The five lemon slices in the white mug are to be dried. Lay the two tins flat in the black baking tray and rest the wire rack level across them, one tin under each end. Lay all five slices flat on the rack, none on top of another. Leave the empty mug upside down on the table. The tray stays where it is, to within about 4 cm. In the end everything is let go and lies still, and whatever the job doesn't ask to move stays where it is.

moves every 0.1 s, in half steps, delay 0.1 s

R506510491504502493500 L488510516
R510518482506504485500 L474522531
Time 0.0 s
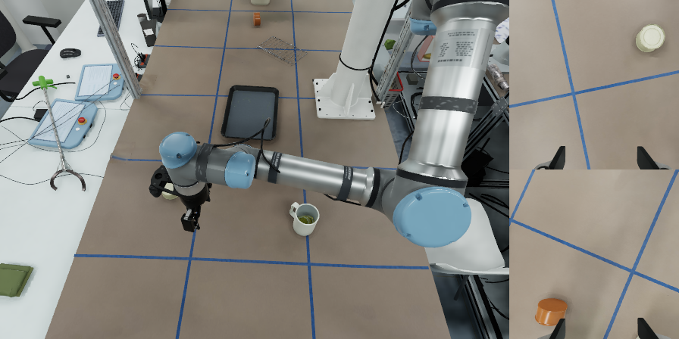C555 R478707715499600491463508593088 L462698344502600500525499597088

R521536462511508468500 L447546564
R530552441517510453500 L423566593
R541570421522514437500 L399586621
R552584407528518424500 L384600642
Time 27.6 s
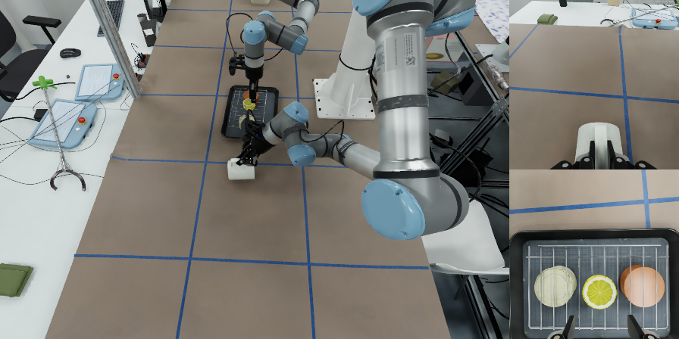C555 R499728501500600500510500599068 L484727413438578497495500600017

R456536504 L500500500502500480510
R463536502 L502502498502500457505
R471536502 L504500499504500439500
R482532500 L506500499504500421500
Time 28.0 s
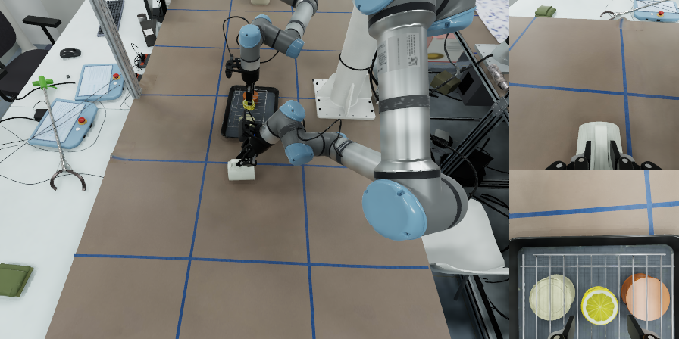C555 R495732502500600500510500599068 L484728413445583497495500600027

R488526499 L508498500505500407500
R492518500 L508498500507500399500
R494510499 L510496500508500393500
R496506499 L510492502509498389500
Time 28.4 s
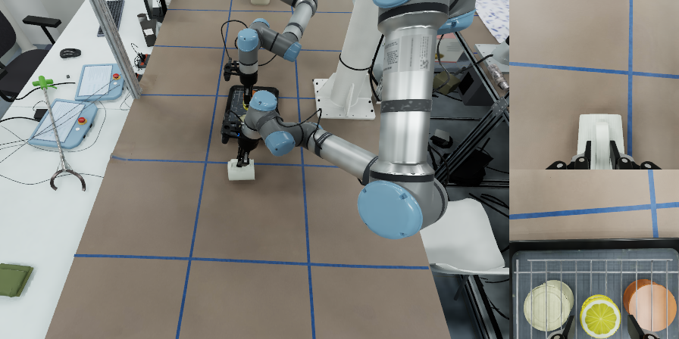C555 R494735502500600500510500599068 L485729413478598498496502600027

L509488504509498389500
L507486506509496389500
L506484508509496389500
L504484509509496399500
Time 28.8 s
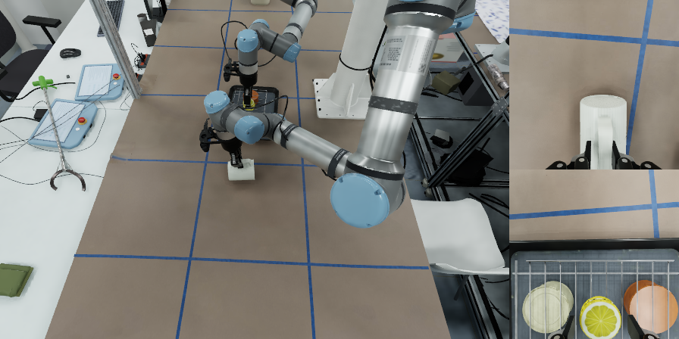C555 R493736502500600500510500599068 L487730412525597499497502600027

L502484511509496408500
L502484511509496426500
L502486509507496440500
L500488508505496460500
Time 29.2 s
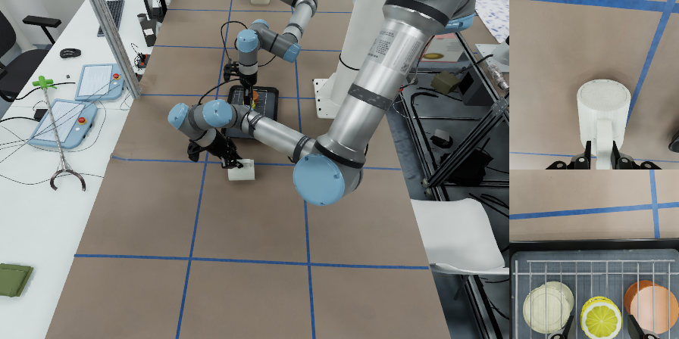C555 R493736502500600500510500599068 L488729413560580501497501600027

L501490504503496476500
L499494504501498486500
L500496502501498494500
hold
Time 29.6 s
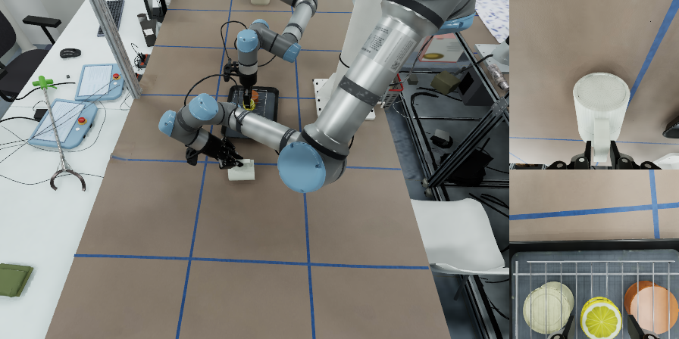C555 R493736502500600500510500599068 L488728413570571503496500600027

hold
hold
hold
hold
